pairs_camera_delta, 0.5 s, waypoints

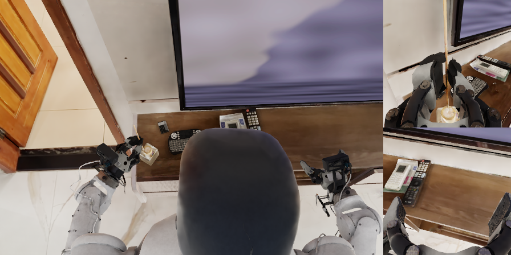R 411 89 1104, -23 -75 62, 97 -25 6, 120. L -173 40 1135, 60 -79 9, 78 56 -27, 3. Camera 1248, -2 -41 -91

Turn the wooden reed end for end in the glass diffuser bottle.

L: position x=+3 y=+2 z=+9 rotation rx=+0.2 ry=+0.0 rz=-0.2 grip=-3
